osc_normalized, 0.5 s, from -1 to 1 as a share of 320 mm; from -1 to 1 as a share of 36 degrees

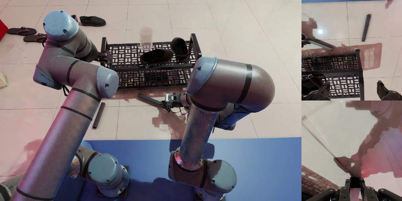R 448 -1 31, 27 66 -70, -93 38 0, 22. L 376 291 435, 48 0 -88, -2 100 -1, 88. Camera -177 37 985, 56 3 -83, 5 -100 0

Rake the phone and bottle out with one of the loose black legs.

[0.048, 0.031, -0.016, -0.003, -0.004, -0.235, 1.00, 0.000, 0.000, 0.000, 0.000, 0.000, 0.000, -1.00]
